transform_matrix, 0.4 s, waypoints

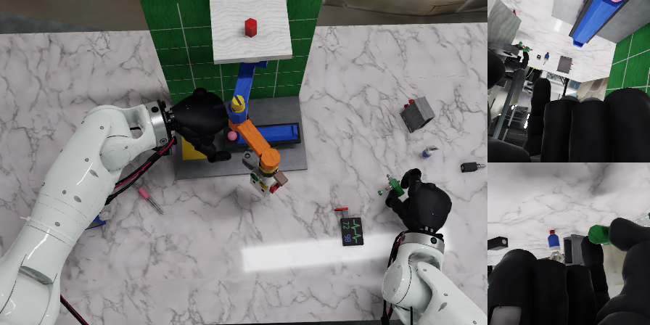R 432 -359 58, 59 47 -65, -67 74 -6, 13, tips -11 -144 194, 1 -154 181, -30 -137 94, -13 -136 82, 2 -128 80. L 489 -11 182, -50 -55 -67, 74 -68 0, 37, tips -38 143 189, -27 181 184, -29 139 86, -18 136 76, 1 130 70. Camera 165 -24 1124, 29 0 -96, -2 -100 0
right matrix: -0.452 -0.666 0.593 0.432 -0.471 0.743 0.475 -0.359 -0.757 -0.065 -0.650 0.058; gripper: 0.013; thumb: -0.011 -0.144 0.194; index: 0.001 -0.154 0.181; middle: -0.030 -0.137 0.094; ring: -0.013 -0.136 0.082; little: 0.002 -0.128 0.080
left matrix: 0.451 0.736 -0.505 0.489 0.494 -0.677 -0.546 -0.011 -0.744 -0.003 -0.669 0.182; gripper: 0.037; thumb: -0.038 0.143 0.189; index: -0.027 0.181 0.184; middle: -0.029 0.139 0.086; ring: -0.018 0.136 0.076; little: 0.001 0.130 0.070

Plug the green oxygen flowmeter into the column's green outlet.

right matrix: -0.453 -0.665 0.593 0.432 -0.471 0.744 0.475 -0.359 -0.757 -0.064 -0.651 0.058; gripper: 0.000
left matrix: 0.450 0.737 -0.505 0.491 0.490 -0.676 -0.550 -0.014 -0.747 0.001 -0.665 0.184; gripper: 0.036
